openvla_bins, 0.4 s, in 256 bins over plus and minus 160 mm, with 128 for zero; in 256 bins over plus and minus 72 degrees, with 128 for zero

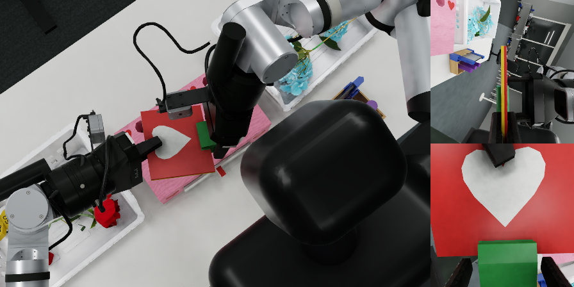R 2 -18 978, -26 55 79, -19 -83 52, 78. L -111 5 963, 81 -45 38, 9 -55 -83, 5. Camera 1354, 0 -19 -98

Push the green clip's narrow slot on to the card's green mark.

152 105 101 128 128 128 216 128 128 128 128 128 128 0
